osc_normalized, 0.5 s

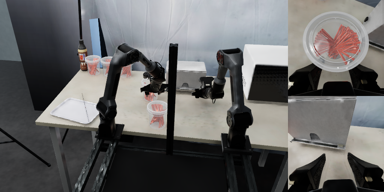R 421 -162 46, 84 25 -48, 29 -96 0, 65. L 341 124 61, 52 21 -83, 40 -91 2, 64. Camera -966 -34 836, 85 14 -52, 16 -99 0

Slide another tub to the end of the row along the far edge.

[0.000, 0.000, 0.000, 0.000, 0.000, 0.000, -0.28, 0.354, 0.146, -0.037, 0.292, -0.150, -0.107, -0.29]
